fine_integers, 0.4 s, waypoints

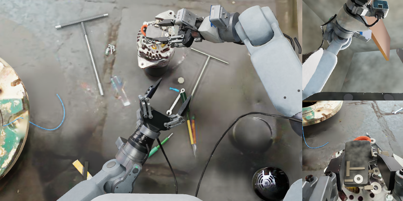R 572 -9 314, 14 84 -53, 99 -17 0, 43. L 392 -63 384, 79 -52 32, 30 79 54, 100. Camera 107 -3 1456, 22 0 -97, 2 -100 0
57169,-909,31439,-17651,-14830,-9774,4290,39243,-6332,38350,6954,10335,245,10019

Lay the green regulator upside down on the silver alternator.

57155,-923,30399,-17659,-14829,-9760,0,39258,-6310,38351,6963,10351,247,10138
